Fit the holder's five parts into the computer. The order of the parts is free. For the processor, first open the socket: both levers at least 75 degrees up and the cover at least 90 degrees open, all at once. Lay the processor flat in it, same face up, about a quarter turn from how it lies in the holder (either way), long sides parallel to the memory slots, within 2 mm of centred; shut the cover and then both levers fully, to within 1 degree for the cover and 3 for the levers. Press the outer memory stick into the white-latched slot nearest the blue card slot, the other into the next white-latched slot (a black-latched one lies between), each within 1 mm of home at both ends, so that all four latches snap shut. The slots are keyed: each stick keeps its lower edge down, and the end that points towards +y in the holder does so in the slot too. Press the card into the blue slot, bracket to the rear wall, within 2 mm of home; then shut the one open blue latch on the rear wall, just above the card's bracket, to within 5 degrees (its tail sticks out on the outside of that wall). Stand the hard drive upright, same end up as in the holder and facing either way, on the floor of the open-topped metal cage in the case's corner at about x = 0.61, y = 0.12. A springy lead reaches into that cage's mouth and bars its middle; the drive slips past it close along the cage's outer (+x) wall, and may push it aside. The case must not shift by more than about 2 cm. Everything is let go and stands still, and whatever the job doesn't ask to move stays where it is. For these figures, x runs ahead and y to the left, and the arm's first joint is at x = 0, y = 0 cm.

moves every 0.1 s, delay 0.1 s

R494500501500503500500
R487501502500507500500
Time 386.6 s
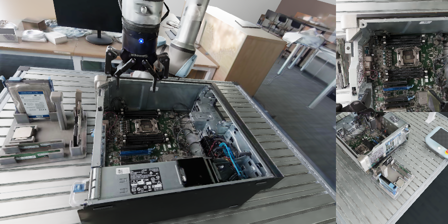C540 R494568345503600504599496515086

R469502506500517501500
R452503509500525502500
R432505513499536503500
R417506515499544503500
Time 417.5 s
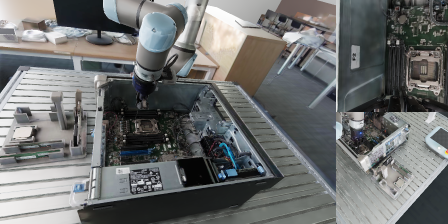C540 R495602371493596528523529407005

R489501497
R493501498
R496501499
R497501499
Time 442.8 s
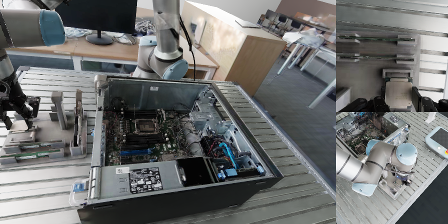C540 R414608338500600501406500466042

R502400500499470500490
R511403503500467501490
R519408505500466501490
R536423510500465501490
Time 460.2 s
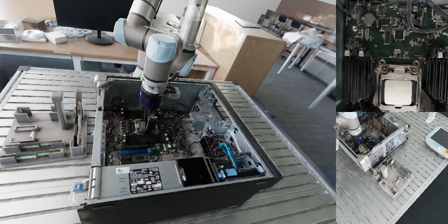C540 R505619363499600501524501403070

hold
R500492501
R500484501
R500461501
R500439499
R500419499
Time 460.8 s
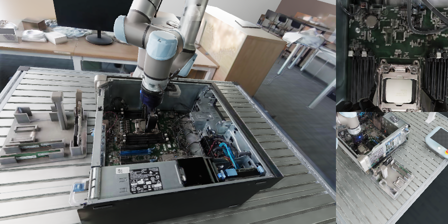C540 R505615363500600501524501403070

R500404500
R500400500
R500399501500499501500
R491410496500499501460
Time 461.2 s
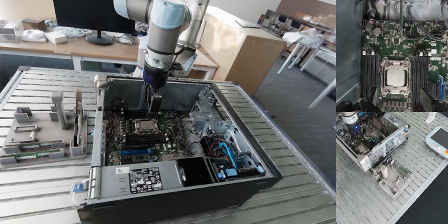C540 R505592362499600501524501403070

R483421491500498500460
R464438480500498500460
R447451469
R430467459499498500463
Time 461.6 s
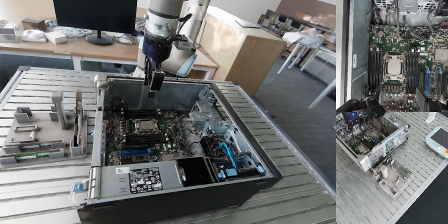C540 R500574359499600501525501403043

R417479451499498500477
R410488447499498500490
R406493445499498500490
R404496444
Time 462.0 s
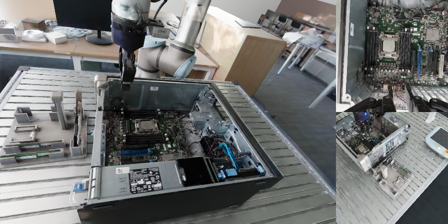C540 R483569349499600501526501404021

R404498444499498500500
R405500444
R405501444499497500500
R412509448
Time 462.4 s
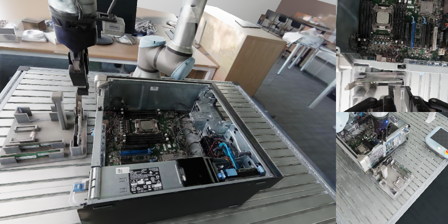C540 R460569336499600500528501404020

R419517452
R432531460
R443544466
R458558475
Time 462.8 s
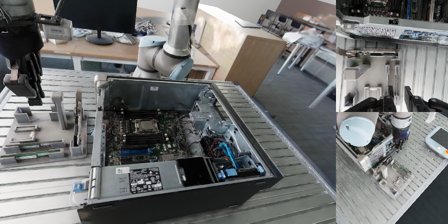C540 R438574324499600500530500405020

R469570482
R481564489
R490557495
R495539498
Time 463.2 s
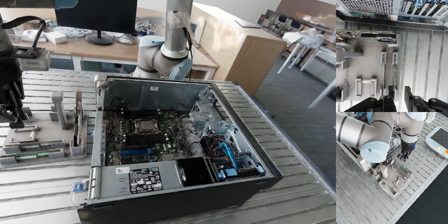C540 R431590319499600500530500405020

R498524500
R499513500
R499506500
R500502500
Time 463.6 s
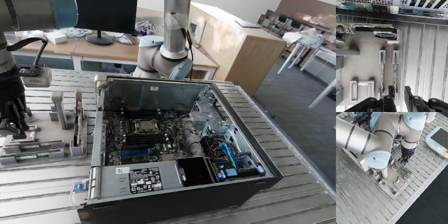C540 R431596319499600500530500405020

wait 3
R500507500
R500513500
R500528500
R500540501
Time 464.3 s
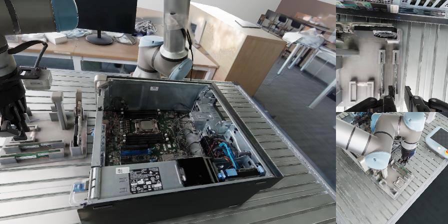C540 R431598319499600500530500405020

R500549501
R501554501
R501550501
R501544501
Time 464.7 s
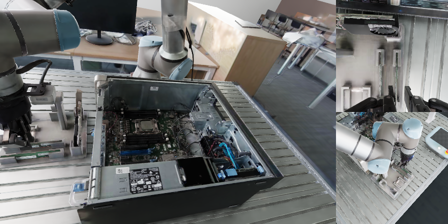C540 R431610319499600500530500405020

R500536500
R500529500
R500520500
R500512500
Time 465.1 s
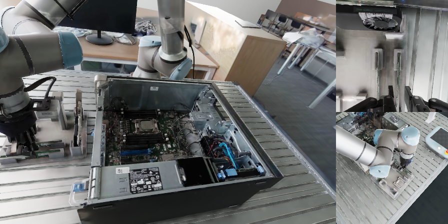C540 R431618319499600500530500405020

R500507500500499500479
R500503500500499500479
R500502500500499500479
hold
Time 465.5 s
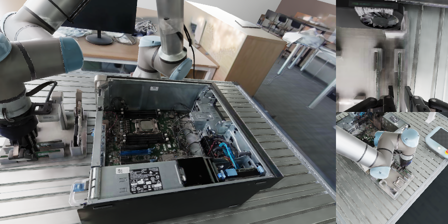C540 R431620319499600500530500405008

R500500500500500500492
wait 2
R500491500
R500482500
R500466500
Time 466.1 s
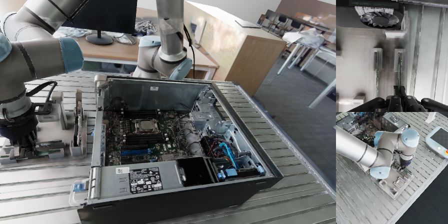C540 R431619320500600500530500405003

R499450499
R499431499
R499416499
R501404500500501500497
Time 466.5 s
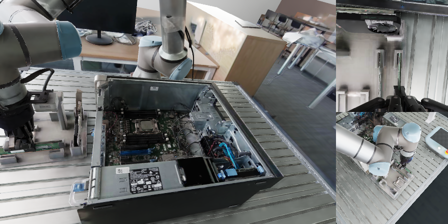C540 R431609320500600500530500405003

R504397501
R515403505500502500497
R525410508
R544427514500502500497
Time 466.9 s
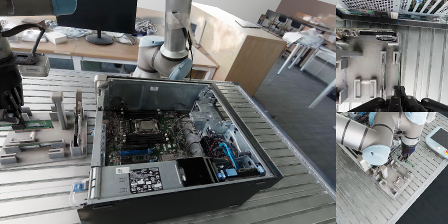C540 R432587320500600500529500404003

R559441519
R578460525500502500497
R592474530500502500497
R602486534500503500497
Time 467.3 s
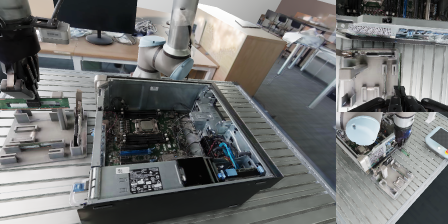C540 R448571324500600500528500404003

R607492536
R610496537
R611498538500502500497
R607505537
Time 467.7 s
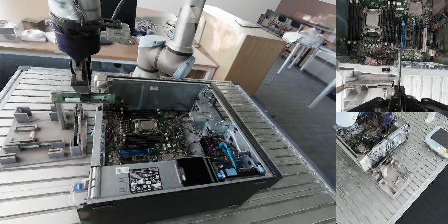C540 R474569332500600500526500403003

R602512536500502500497
R588526531
R576538526
R556557520
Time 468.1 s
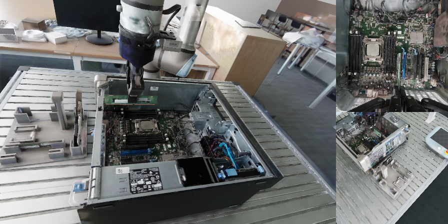C540 R497573340500600501524501403003

R540573514
R525586509
R514596506
R508584504
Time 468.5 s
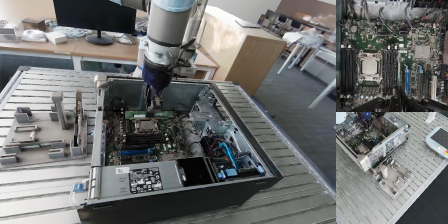C540 R506588343500600500524501403003

R504571503
R503551502
R502535501
R501521501
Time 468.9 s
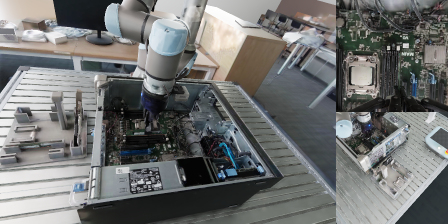C540 R507607343500600500524501403003

R501512500
R501506500
R501503500
hold
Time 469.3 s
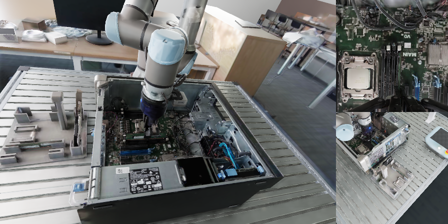C540 R507610344500600500524501403003

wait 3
R500500500
R500501500499501500497
R500502500
R500503500
R499504500
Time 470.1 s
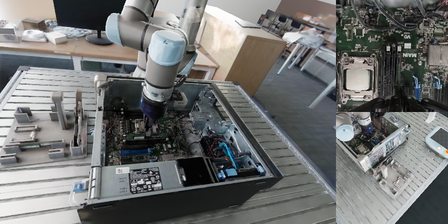C540 R508611344500600500523500403003

R499503500
R499503500
R499503500
R499504500
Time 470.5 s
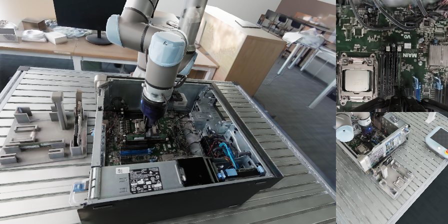C540 R508612344500600500523500403003

R499504500
R499504499
R499504499
R499504500
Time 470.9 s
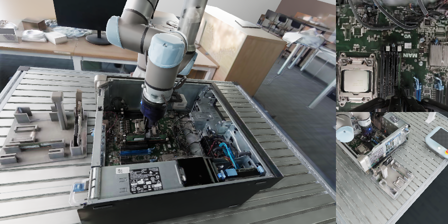C540 R508612344500600499523500403003

R499503500
R499503500
R499503500
R499504500
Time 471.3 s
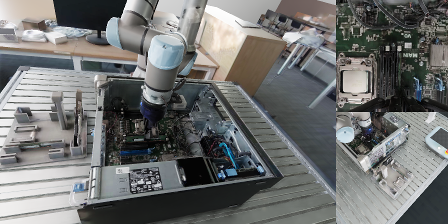C540 R508613344500600500523500403003

R499503500
R499502500
hold
hold
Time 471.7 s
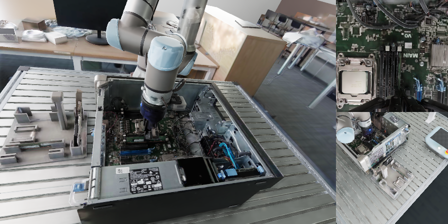C540 R508614344500600500523500403003

hold
hold
hold
R499501500
R499502500
R499502500
R499502500
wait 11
R499501500500501500514
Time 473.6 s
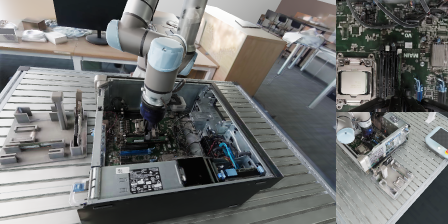C540 R508615344500600499523500403003

R499500500500501500510
R499500500500501500510
R499500500500500500510
R499492500
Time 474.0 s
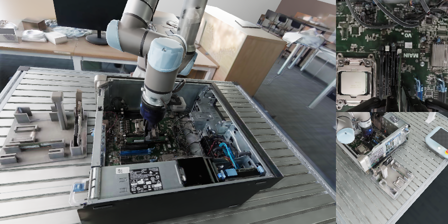C540 R508615344500600499523500403013

R499485500
R499468500
R499454499
R499432499
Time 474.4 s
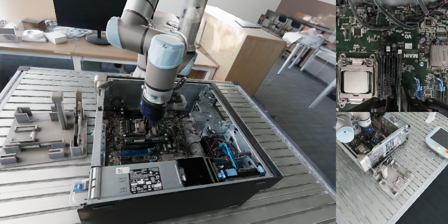C540 R508610344500600500523500403013

R499414499
R498405499
R497401500500499500500
R486411498500498500507
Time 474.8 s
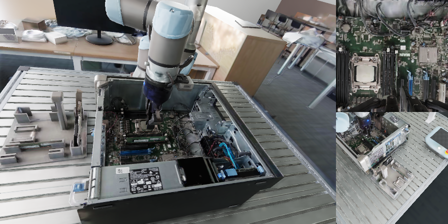C540 R508594343500600500523500403013

R474422496500498500507
R449439490500498500507
R427454485500498500507
R408469481
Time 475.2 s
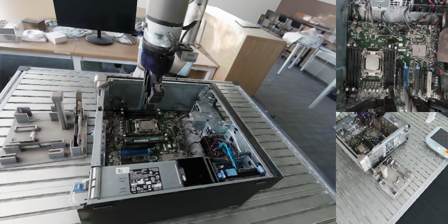C540 R500573342500600500525500403020

R396481479499498500500
R390490478
R386495478500498500500
R386497478500497500500
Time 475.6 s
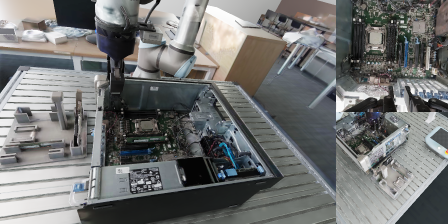C540 R475569337500600500526500404020

R385499477
R392506479
R398514480500498501500
R413529484
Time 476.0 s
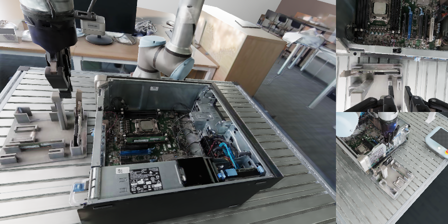C540 R449570331500600500529500404020

R425542486
R444559490
R459571493
R474568496
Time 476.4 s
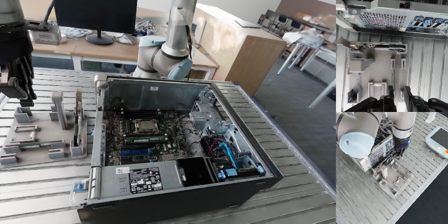C540 R432581328500600500529500404020

R485561499
R492542500
R496526501
R498514501
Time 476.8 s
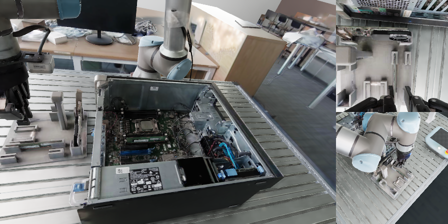C540 R429593328499600500529500404020

R498507501
R499503501
hold
R499498500
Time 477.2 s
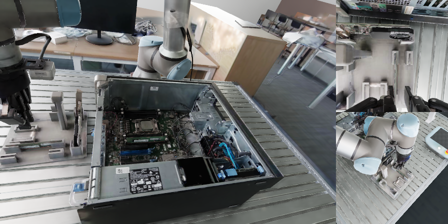C540 R428597328499600500529500404020

R500497500
R500497500
R500496500
R500506500
R500516500
R500533500
R500547500
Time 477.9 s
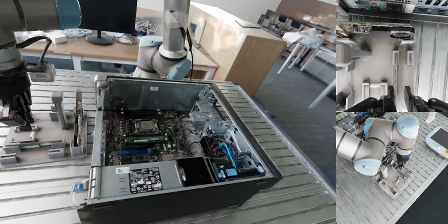C540 R428600328499600500529500404020

R500552501
R500552501
R500544501
R500536500
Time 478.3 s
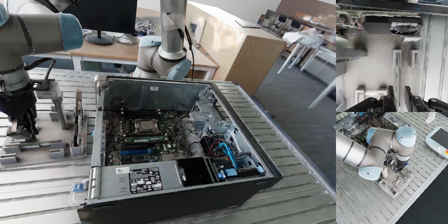C540 R428613328499600500529500404020

R500523500
R500513500
R500506500500499500480
R500501499500499500480
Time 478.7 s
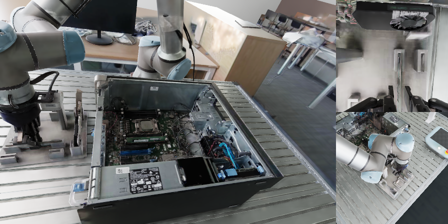C540 R428619328499600500529500404020

R500499499500499500480
R500498499
R500497499500500500492
R500497499
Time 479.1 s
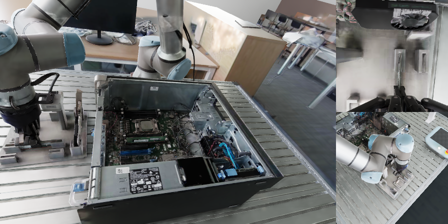C540 R428620328499600500530500405003

R500497499
R500497499
R500497499
R500497499
R500489499
R500481499
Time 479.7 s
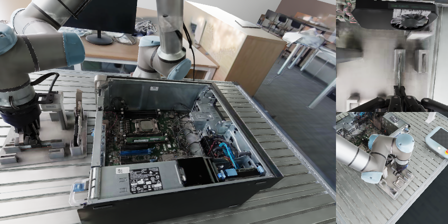C540 R428619328500600500530500405003

R500467499
R500456500
R500439500
R500426500
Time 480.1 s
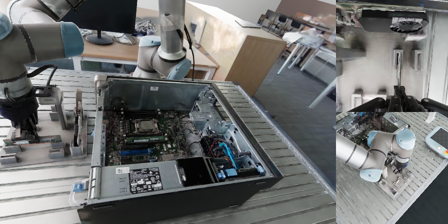C540 R428611328500600500530500405003

R501414500500501500497
R502405500
R510408503500502500497
R517412505
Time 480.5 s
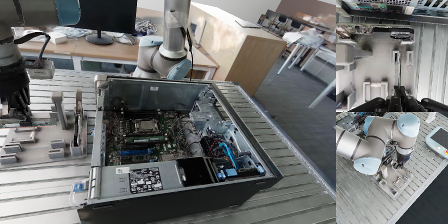C540 R428593328500600500529500404003

R533426509
R546437513499502500497
R564455518
R578468522
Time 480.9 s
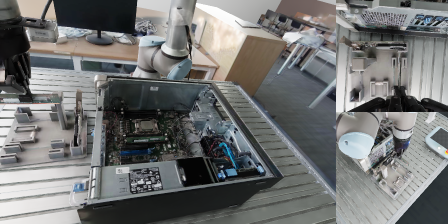C540 R435574330500600500528500404003

R591482526500502500497
R599491528
R603496529
R605499530500502500497
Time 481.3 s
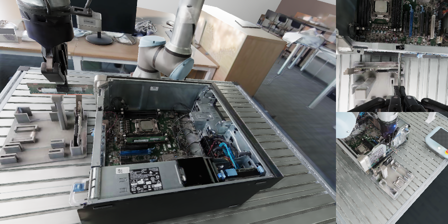C540 R456568335500600500526500403003

R605502530
R605504531
R597513529500502500497
R590521527
